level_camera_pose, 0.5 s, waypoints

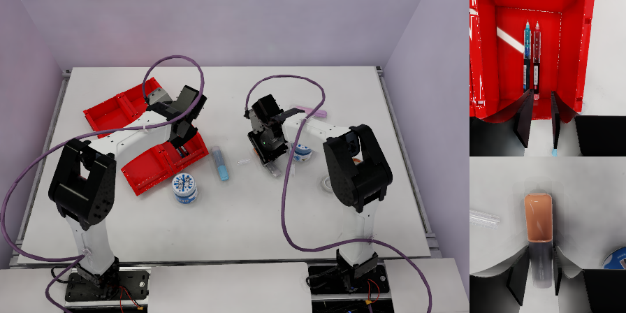R 104 939 541, -18 94 28, 85 0 53, 25. L -152 866 574, -25 79 56, 77 -19 61, 22. Camera 953, 1 86 51, 100 -1 0
R526735385482594528585500553025 L462716394475579556577481561022

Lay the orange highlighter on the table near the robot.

R523723376485594529590501544000
